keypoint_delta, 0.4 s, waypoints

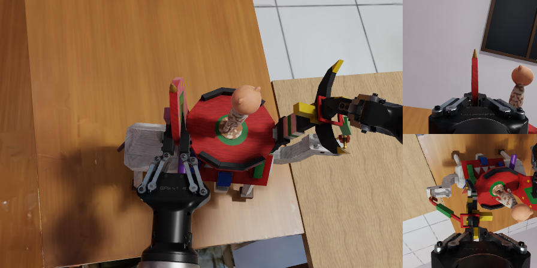R 247 507 237, -24 82 52, -95 -30 3, 10. L 52 578 236, 4 -1 100, 98 -19 -4, 10. Camera 872, 13 93 35, 99 -14 0

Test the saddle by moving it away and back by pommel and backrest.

R499514499493499498511505498 L500514498492505501511501500
